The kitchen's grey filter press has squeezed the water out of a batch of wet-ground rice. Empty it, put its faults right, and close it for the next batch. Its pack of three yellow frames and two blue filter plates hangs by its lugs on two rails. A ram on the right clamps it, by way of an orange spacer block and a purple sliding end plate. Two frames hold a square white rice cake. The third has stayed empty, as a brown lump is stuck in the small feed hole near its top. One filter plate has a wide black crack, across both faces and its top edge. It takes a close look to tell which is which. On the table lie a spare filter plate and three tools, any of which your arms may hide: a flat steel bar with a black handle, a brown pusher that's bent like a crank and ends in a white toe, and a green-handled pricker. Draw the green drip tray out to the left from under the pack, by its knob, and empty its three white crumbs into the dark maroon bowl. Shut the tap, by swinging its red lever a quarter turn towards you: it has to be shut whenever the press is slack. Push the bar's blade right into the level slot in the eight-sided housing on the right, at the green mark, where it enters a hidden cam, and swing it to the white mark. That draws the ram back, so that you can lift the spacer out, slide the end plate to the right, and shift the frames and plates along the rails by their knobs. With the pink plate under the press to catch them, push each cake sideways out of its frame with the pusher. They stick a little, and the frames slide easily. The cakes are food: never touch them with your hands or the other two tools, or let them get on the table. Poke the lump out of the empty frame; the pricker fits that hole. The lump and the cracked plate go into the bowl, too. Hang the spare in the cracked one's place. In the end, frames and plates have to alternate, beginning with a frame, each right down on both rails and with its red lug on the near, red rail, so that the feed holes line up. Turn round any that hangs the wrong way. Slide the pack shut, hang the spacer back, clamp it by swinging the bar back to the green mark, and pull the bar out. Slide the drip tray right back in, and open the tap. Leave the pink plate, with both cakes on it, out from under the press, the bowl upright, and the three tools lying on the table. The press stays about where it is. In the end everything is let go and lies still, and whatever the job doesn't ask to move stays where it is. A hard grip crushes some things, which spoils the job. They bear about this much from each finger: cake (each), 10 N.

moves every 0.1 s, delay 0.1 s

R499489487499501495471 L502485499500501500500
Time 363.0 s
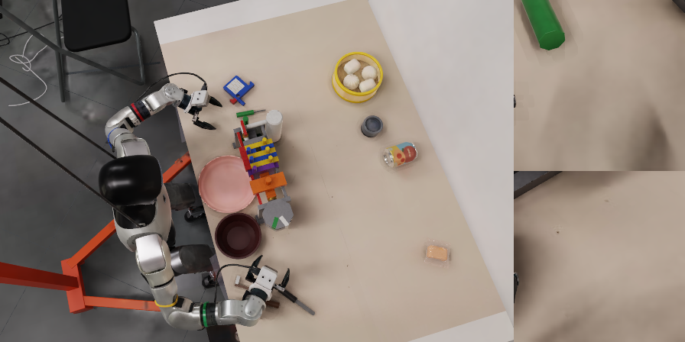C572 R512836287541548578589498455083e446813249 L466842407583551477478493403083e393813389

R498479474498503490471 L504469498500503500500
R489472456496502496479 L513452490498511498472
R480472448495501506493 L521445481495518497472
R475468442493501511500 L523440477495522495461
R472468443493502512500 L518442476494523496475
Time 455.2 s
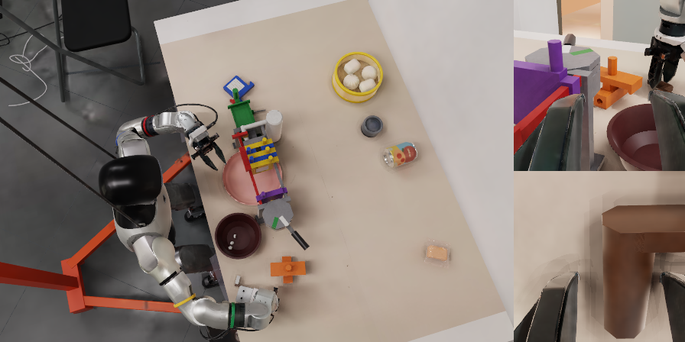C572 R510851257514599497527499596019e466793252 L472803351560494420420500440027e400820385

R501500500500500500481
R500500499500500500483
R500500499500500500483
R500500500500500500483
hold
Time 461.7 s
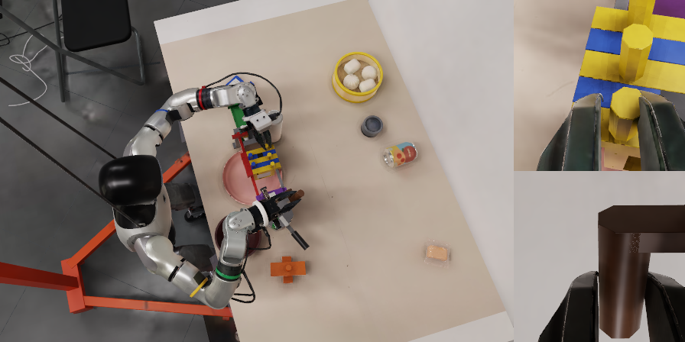C572 R526775323586521546454493589018e475784263 L507810364538557427411501454012e444792394

L510499465
L509499471
L506499477
L503498487
L501498494
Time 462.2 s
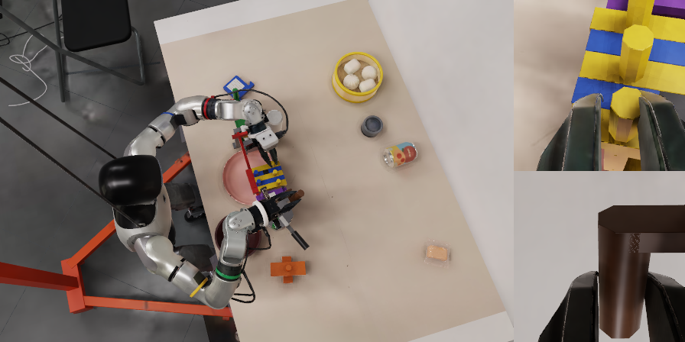C572 R526775323586521546454493589018e475784263 L511810353538557428411501454012e448793391

L500498497
L500498497
L500498498
L500498498
L497498507
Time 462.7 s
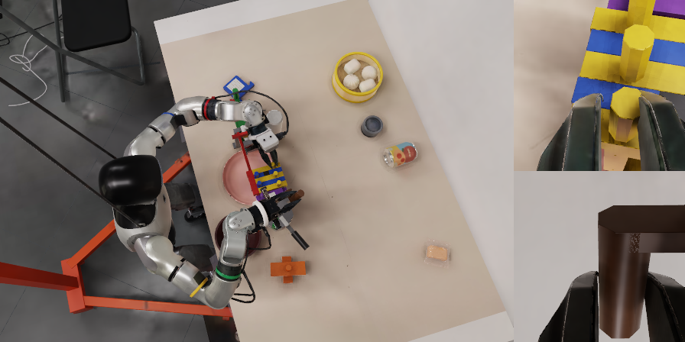C572 R526775323586521546454493589018e475784263 L511810353539557428412500453012e448793391

L495499515
L491499525
L490499533
L491499529
L493499524
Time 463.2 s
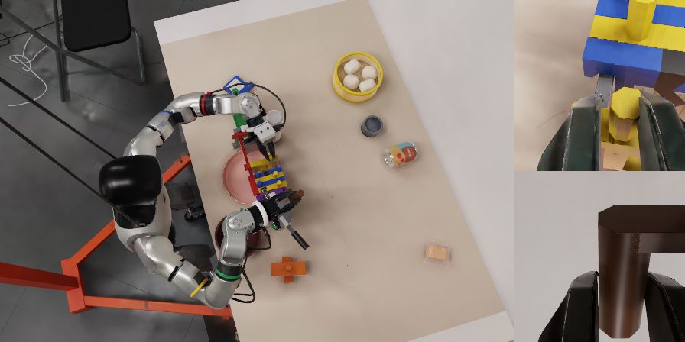C572 R526775323586521546454493589018e475784263 L508810361538556427411500454012e446792393

L495499515
L497499511
L498500507
L498500507
L498500507
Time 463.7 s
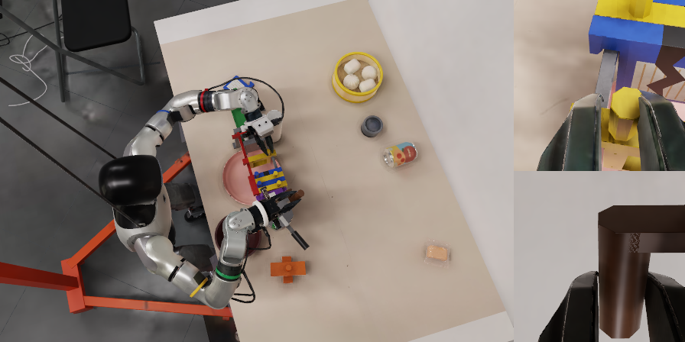C572 R526775323586521546454493589018e475784263 L508809363538556426411500454012e445792394

L498500507
L499500505
L499500504
L499500504
L494500519
L490500533
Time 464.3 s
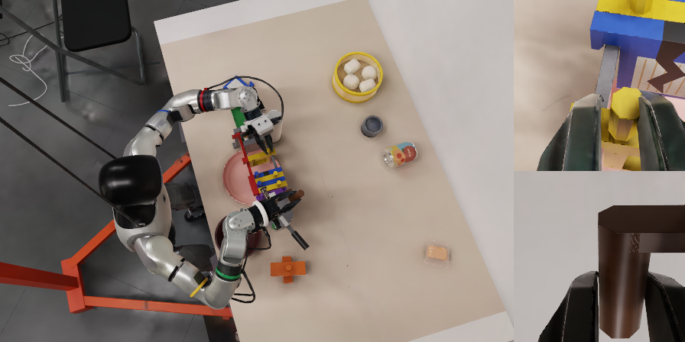C572 R526775323586521546454493589018e475784263 L507809365538556426411500454012e444792394

L491500529
L496501515
L499501505501499499514
L499501504501499500512
L500501503501499499508
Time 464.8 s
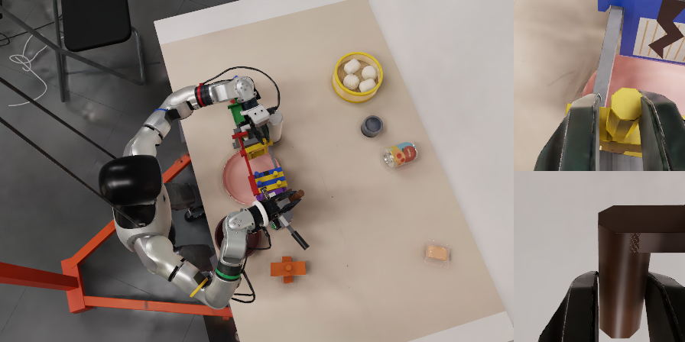C572 R526775323586521546454493589018e475784263 L504810371536556426411498455023e442791395

L503499503
L503499503
L502499502
L501492501
L500485502
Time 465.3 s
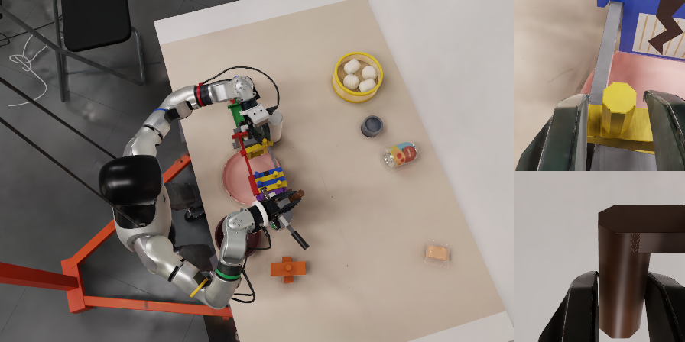C572 R526775323586521546454493589018e475784263 L504809372538556427411500454023e442790396

L500478500
L499476499
L507481481501500500508
L514487462503502499508
L516499447505507503511
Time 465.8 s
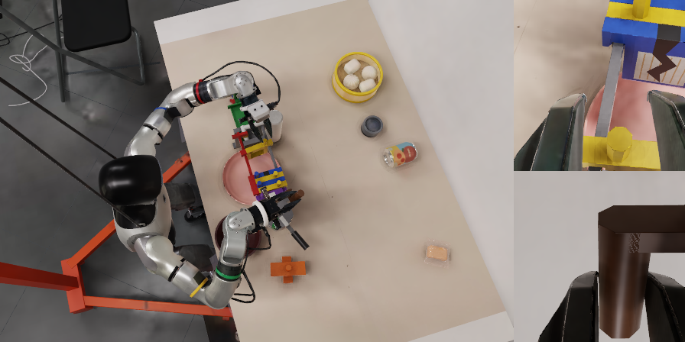C572 R526775323586521546454493589018e475784263 L507799366539556427411503455030e446786393

L514509444507512507507
L510516456507513508500
L507517473507511506500
L504513488505506503500
L502506494503503501500
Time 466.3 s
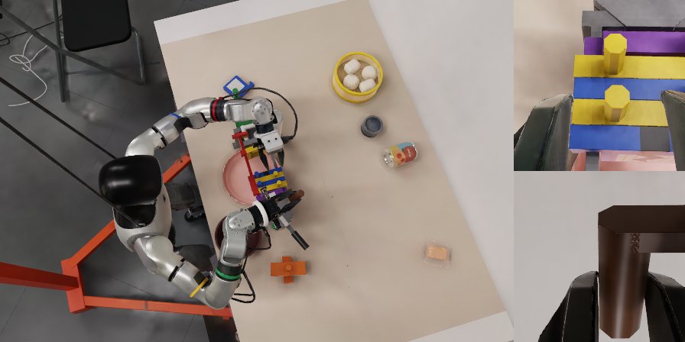C572 R526775323586521546454493589018e475784263 L511803348522564426404499471036e456785385

hold
hold
hold
L500500498
hold
hold
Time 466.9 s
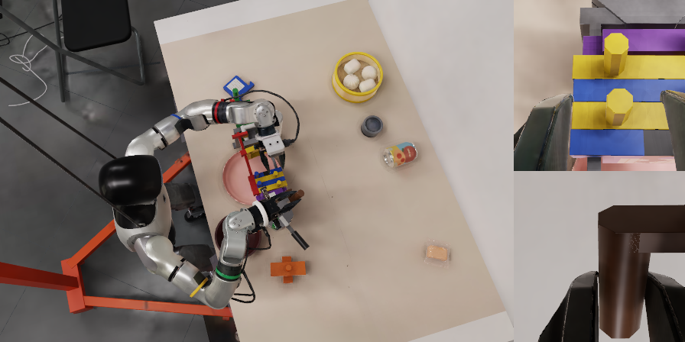C572 R526775323586521546454493589018e475784263 L512803348522565427404500471036e457785384

hold
L500505498
L500510497
L500514495
L500516495
L500514495
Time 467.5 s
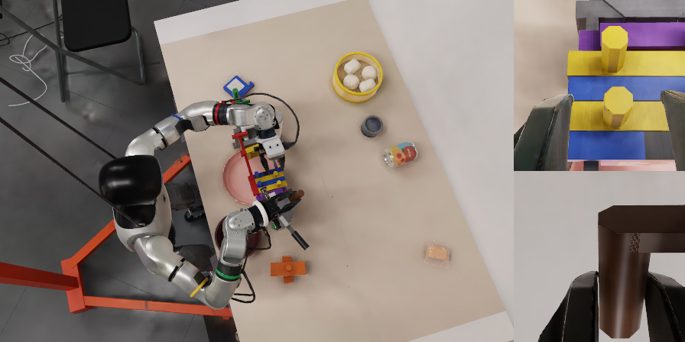C572 R526775323586521546454493589018e475784263 L512807347521565427404499471036e457786383

L500513496
L500508497
L500504498
L500501499500500500463
L500501499500500500463
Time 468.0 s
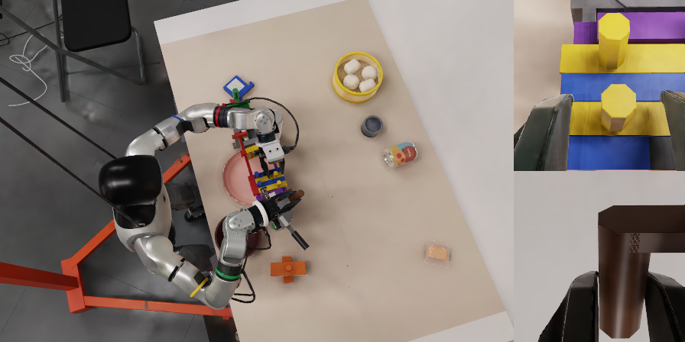C572 R526775323586521546454493589018e475784263 L512810346521565427404500471022e456789383

L500501499500500500478
L497501499500501501489
L497501499500501501489
L498501499500501501489
L498502499
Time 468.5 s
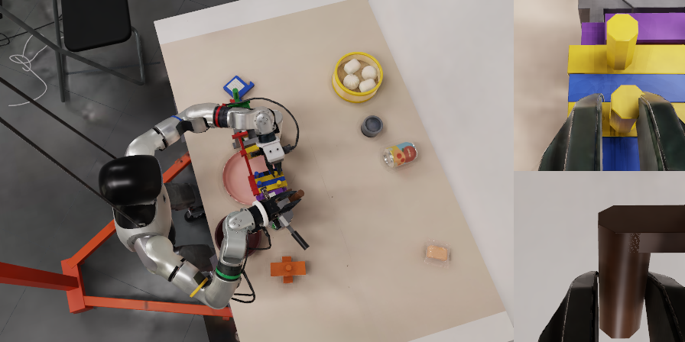C572 R526775323586521546454493589018e475784263 L512810346523565428405501470011e456788384

L498502500
L498501499
L498501499
L498501500
L498502500
L498502499
L498501499
L496501507
L494501514
L492500523
L491500528
L490499530
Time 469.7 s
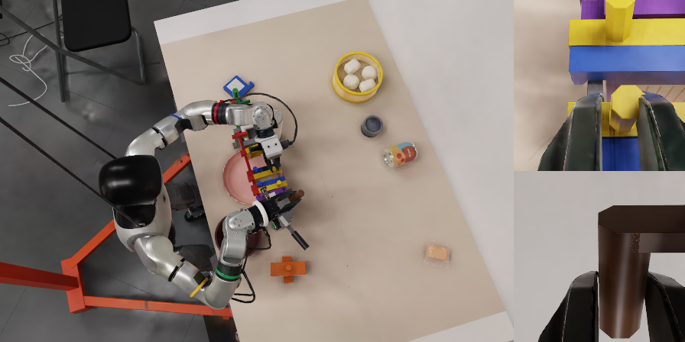C572 R526775323586521546454493589018e475784263 L510810352523566428404501471012e454788386

L490498529
L492498523
L494499519500500500490
L496499511
L497500507e496495504
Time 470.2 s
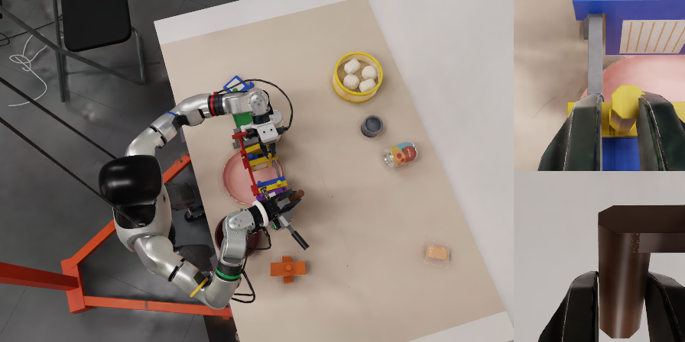C572 R526775323586521546454493589018e475784263 L508810361523566428404501471012e452788389

L498500503e497496503
L499499502
hold
hold
R495494514503498500490 L500500498
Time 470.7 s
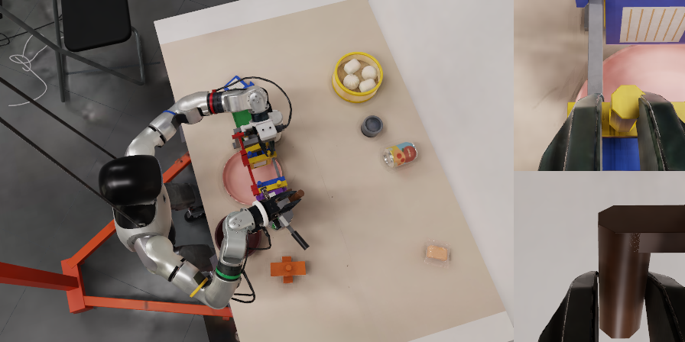C572 R526775323586521546454493589018e476784265 L507810362523566429404501471012e451787389

R490487529507496500490 L501499496
R486491545502496501490 L502499493
R486499550496499503490 L502499491
R490519543494503502490 L502499489
R493534533496506500490 L502498489
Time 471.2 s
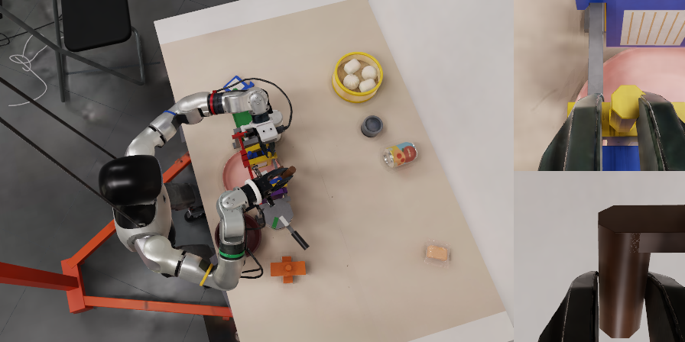C572 R519774342583522552449491586018e480784275 L508810361523567429405501470012e451787389

R498538516498506497490 L502498491
R498533507499503496490 L501498493
R501525499500502497490e498513494 L500498495e499494501
R499520501e498509494 L500498496e499493501
R498511502 L500499495
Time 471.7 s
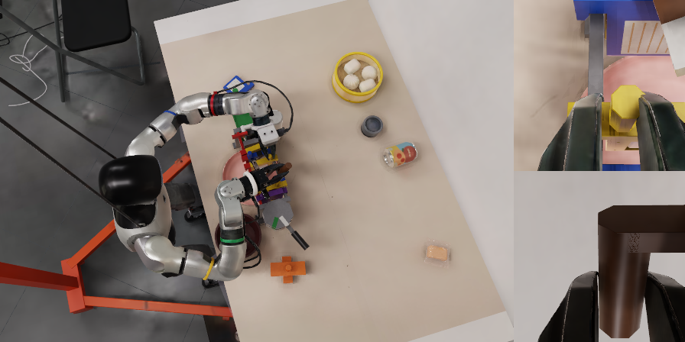C572 R519789345586522545455493589018e481792281 L508810359523567429405501470012e452786389

R499504501 L500498496
R499498501 L500498496
R500498501 L500498497
R500498501 L500498497
R500498500 L500498497
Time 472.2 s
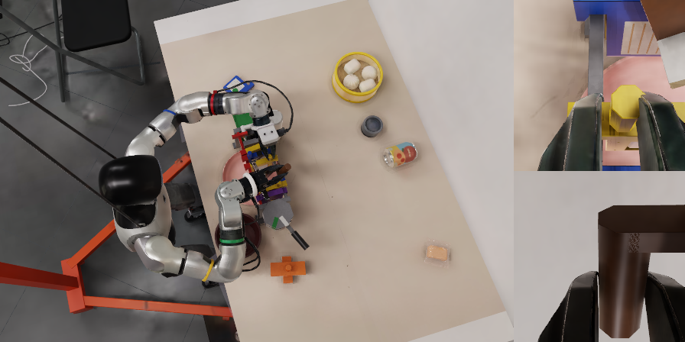C572 R519791346586522546455493589018e481792280 L508810359523567429405501470012e452785389

R500498500 L500498497
R499498500 L500498497
L500498497
L500498497
L500498497
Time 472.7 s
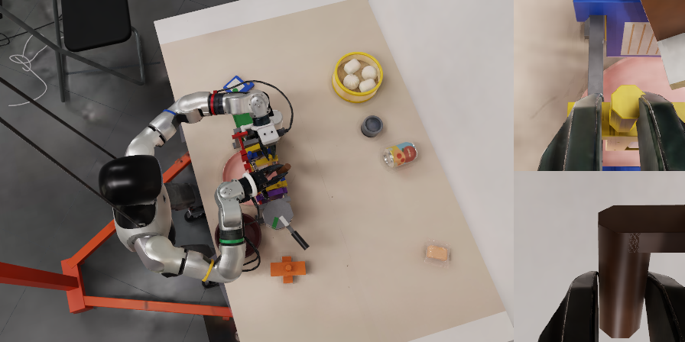C572 R519790346586521546454493589018e480793280 L508810359523566429405501470012e452785389

L500498497
R500506499 L500498497
R500512499500500499490 L500498497
R500520498 L500498497
R500523497501500498490 L500498497
R499519498 L500498497
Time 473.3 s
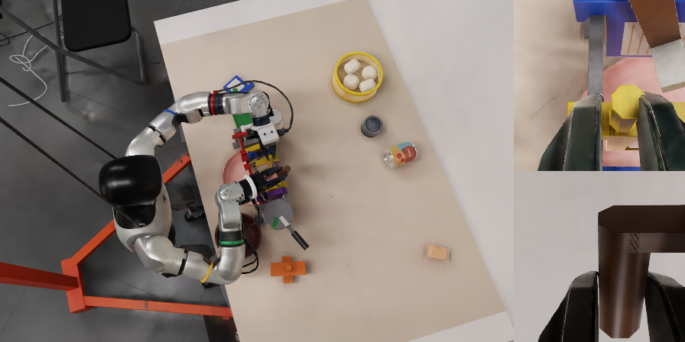C572 R519796345587520546455494589018e480795279 L508810359523566429405501470012e452785389

R499513499 L500498497
R499506500 L501498493
R499504500 L502498490
R499504500 L503498487
R499504500 L503498487
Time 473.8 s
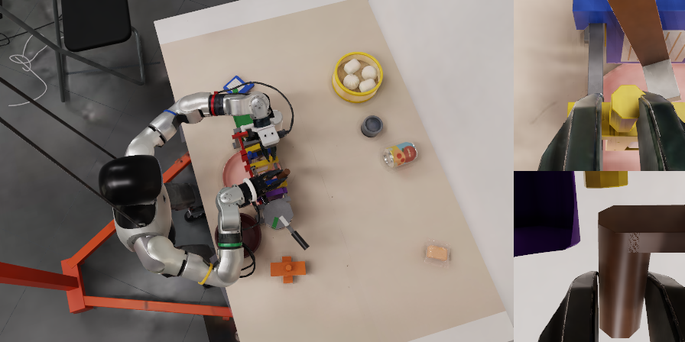C572 R519798344587517546455494589018e479799278 L509810357523566429405501470012e452785389

R499504500 L503498486
R499504500 L503499487
R499504500 L503499487
R499504500 L503498486e503494497
R499503500 L503498485e503494496
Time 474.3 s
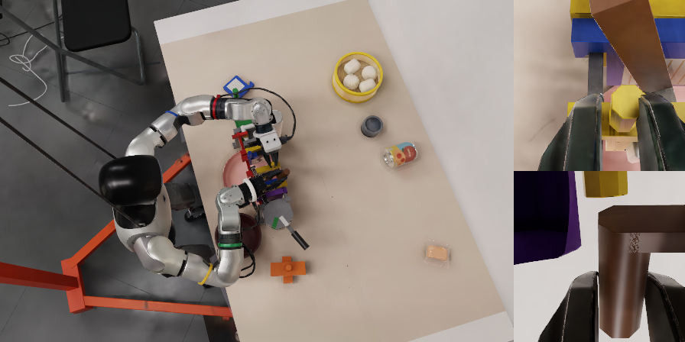C572 R519798344587517546455493589018e479799277 L511810352523566429405501470012e454785387

R499503500 L503499486
R500503500 L502500491
R500503500 L501499494
R500503501 L500499495
R500503501 L500499496
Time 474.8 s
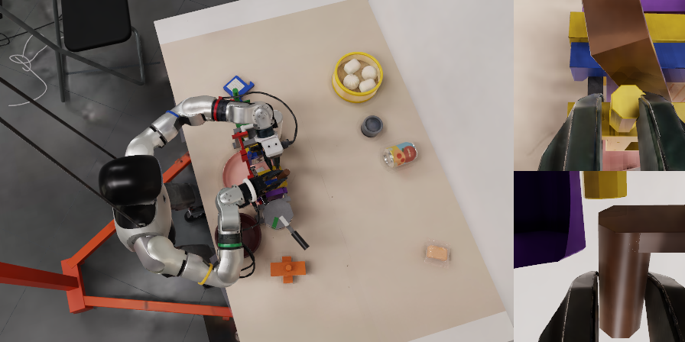C572 R519798344587517546455493589018e479799277 L511810350523567429405501470012e454784386

R499503501 L497499505
R499503501 L494499515
R500503501 L492499523
R500503500 L491500529
R500503500 L494500520
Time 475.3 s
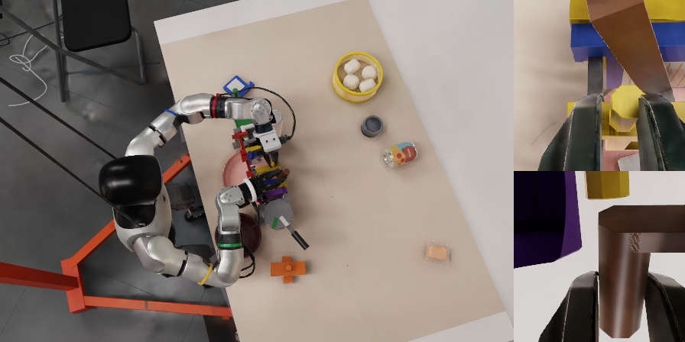C572 R519798344587517546455493589017e479798277 L509809356523566428404502471012e453784388

R500503500 L496500511
R500489500 L498501505
R500475500 L498501504
R500457500 L499501504
R501447499 L498502504
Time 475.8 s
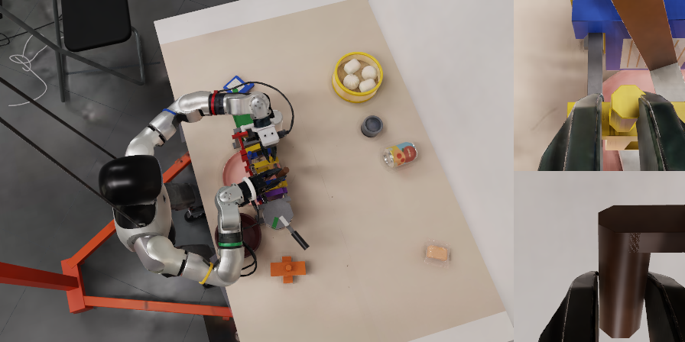C572 R518792345586518547453494588017e479794277 L509809357523565428404502471012e452784389

R504451490 L499501504
R507458480e498466485 L499501504
R512472460e489475463 L499502504
R515482447 L499502504
R512490452 L499501503
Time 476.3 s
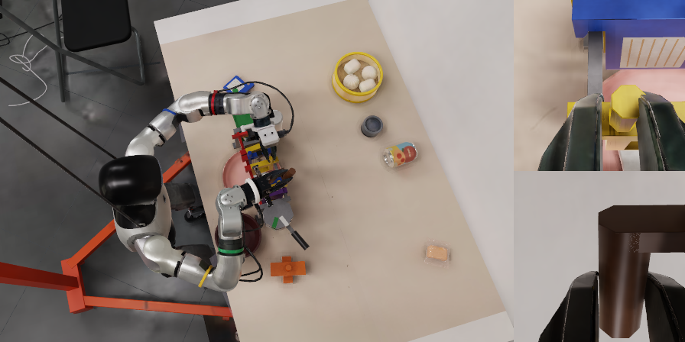C572 R523777331588519544457495590017e478782271 L509809358523565428404501471012e452784389

R507490465 L499501503
R502491485 L499501503
R501492493 L499501503
R500494500 L499501503
R500495499 L499501503
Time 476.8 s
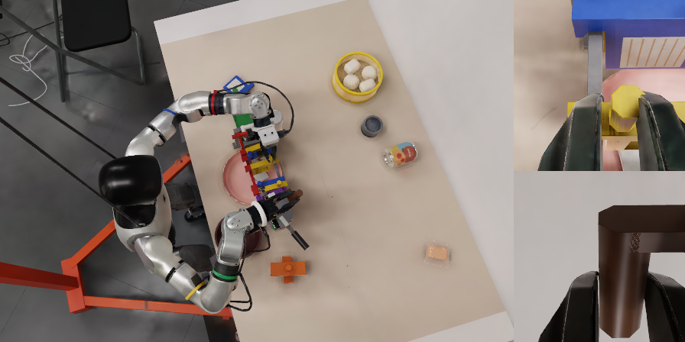C572 R525776323586519547454494588017e473781260 L509809358523565428404501471012e452784389

R501495499 L499501503
R501495499 L499501503
R501496499 L499501503
R501496499 L499501503
R500497500 L499501503
R500498500 L499501503
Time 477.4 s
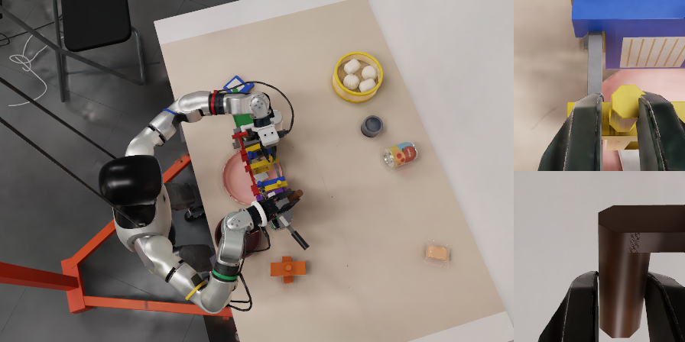C572 R525775323587519547454493588018e473781260 L509809358523565428404501471012e452784389

L499501503
L499501503
L499501503
L499501503
L497501509
L495501515
L496501513
L497502509
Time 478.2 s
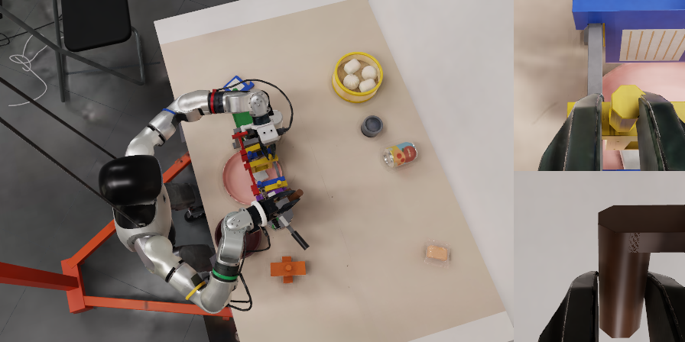C572 R525774323587518547454493588018e473780260 L508809360523565427404501471012e451784390

L498502505501499500514
L498502504501499500512
L500502504501499500509
L504501504
L504500504
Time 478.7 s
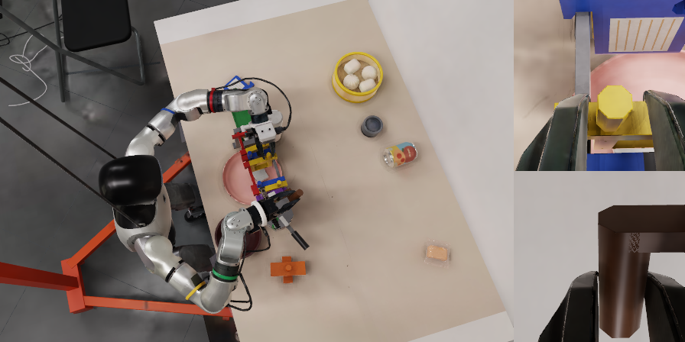C572 R525774323587518547454493588018e473780260 L507810361521565427404500472023e451784390

L502500502
L501492502
L501485501
L501477500
L501474500
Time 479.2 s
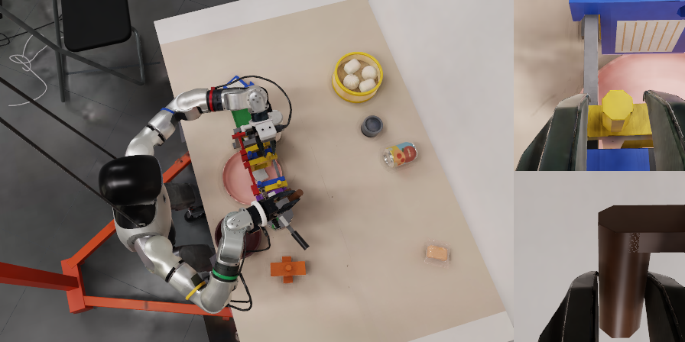C572 R525774323587518547454493588018e473780260 L507806361522566428404502472023e451782389

L505477483499497499508
L510482467498496498508
L512496453498498501511
L513505449497501503507
L510511459499502503500
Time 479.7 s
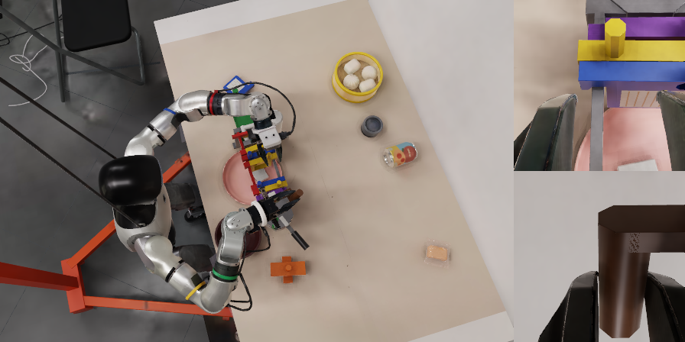C572 R525774323587518547454493588018e473780260 L511801347524565428405501470036e454779386

L507511471500502502500
L504506487
L502502494
hold
hold
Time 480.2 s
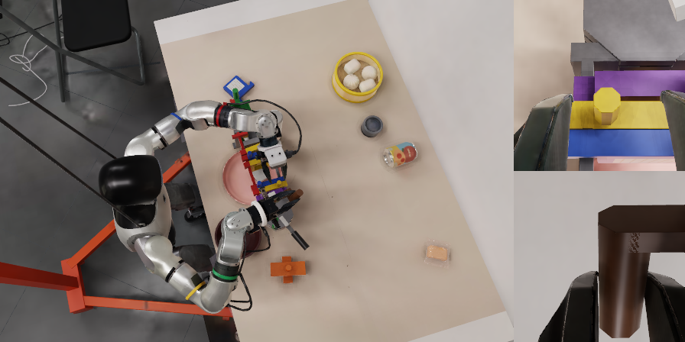C572 R525774323587518547454493588018e473780260 L513804341522565427404500471036e458780382

L500499498
L500499498
hold
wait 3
L501504498
L502509497
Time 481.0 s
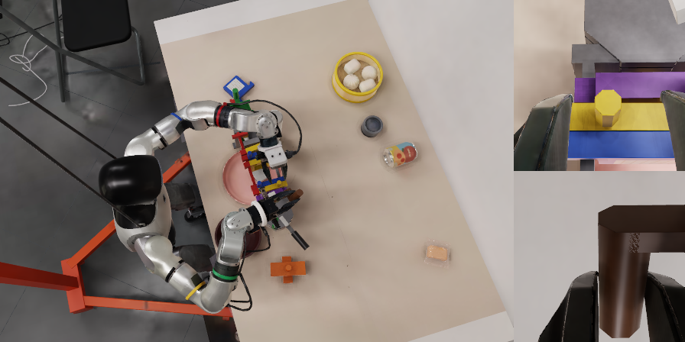C572 R525774323587518547454493588018e473780260 L513804340522565427404500471036e458781381

L503513496
L504516497
L504515498
L503514499
L501510501
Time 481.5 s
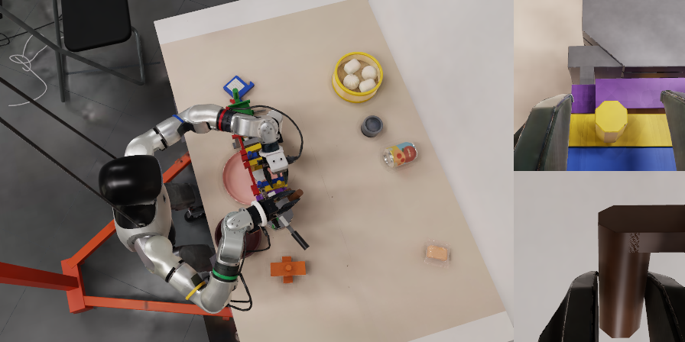C572 R525774323587518547454493588018e473780260 L514809338521565427404499472036e459783380

L501506502
L500503501501501500463
L500502502501500500463
L500502502501500500478
L498502501501501501489
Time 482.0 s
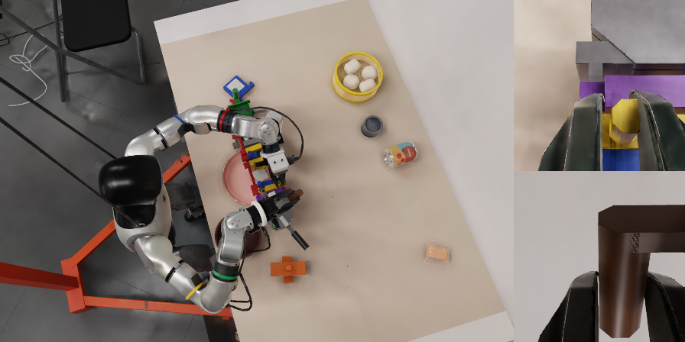C572 R525774323587518547454493588018e473780260 L515810338523565427404501471011e459784380

L498502501501501501489
L498502501501501501489
L498502500
L499502500
L499502500
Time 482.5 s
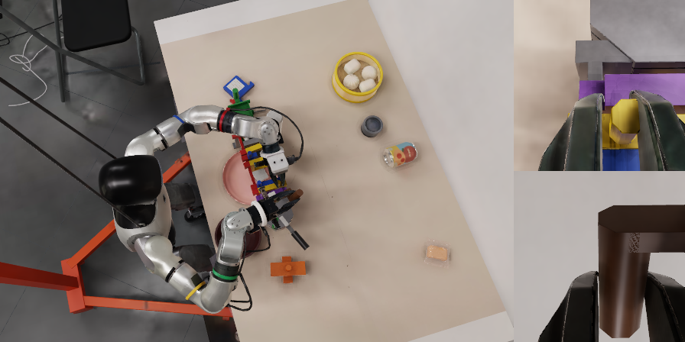C572 R525774323587518547454493588018e473780260 L515810338522565427404501471011e459784380

L499502500
L499502500
L499502500
L499502500
L499502500
L497501508
L495501515
L493500522
L491499523
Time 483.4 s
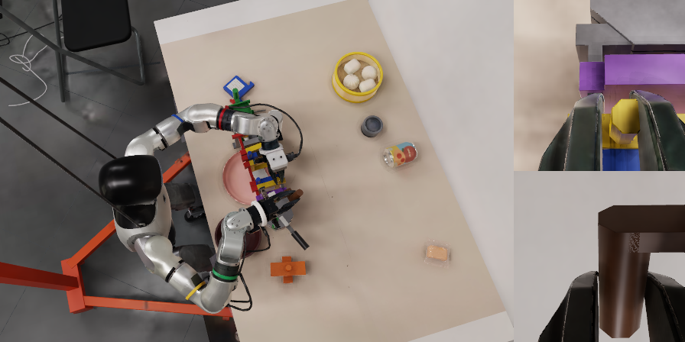C572 R525774323587518547454493588018e473780260 L514810343522566428404500471012e458784382

L491498525
L491498526
L493498519
L495498515
L497498508
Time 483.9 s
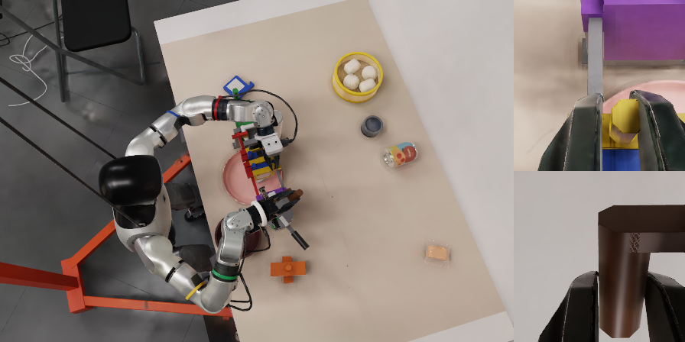C572 R525774323587518547454493588018e473780260 L511810352522566428404500471012e454784386

L498498505
L499498502
L499498501
hold
hold
hold
